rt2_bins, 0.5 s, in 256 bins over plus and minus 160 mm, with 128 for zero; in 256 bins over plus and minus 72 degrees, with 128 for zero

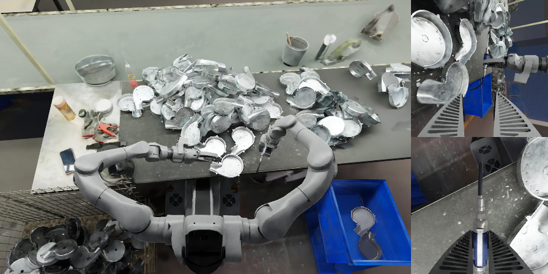R 513 -359 79, 8 0 -100, 32 95 2, 28. L 417 -44 177, 11 -90 -42, -1 -42 91, 59. Camera -107 13 1402, 47 -1 -88, 2 -100 2

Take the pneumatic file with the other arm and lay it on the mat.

0 85 205 155 143 124 143 255 128 128 128 128 128 128 127
